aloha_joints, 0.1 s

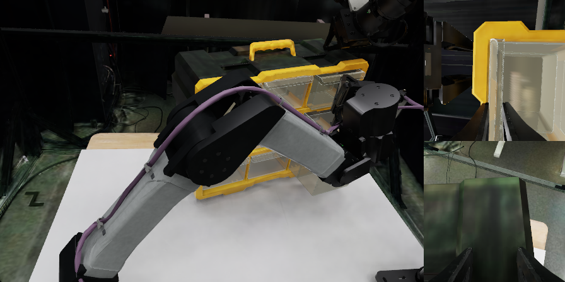R joints 15 93 104 -59 0 0, 410 -200 326, 65 18 -74, 26 -97 0, 36. L joints -74 131 95 56 -65 109, 304 -188 287, 98 -13 15, 15 -1 -99, 10. Camera -229 145 554, 78 -10 -61, -8 -100 5
[-1.290, 2.293, 1.655, 0.984, -1.131, 1.900, 0.12, 0.260, 1.624, 1.822, -1.037, -0.002, 0.001, 0.40]

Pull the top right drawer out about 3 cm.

[-1.311, 2.311, 1.668, 1.034, -1.161, 1.910, 0.06, 0.259, 1.649, 1.814, -1.065, 0.005, 0.004, 0.40]
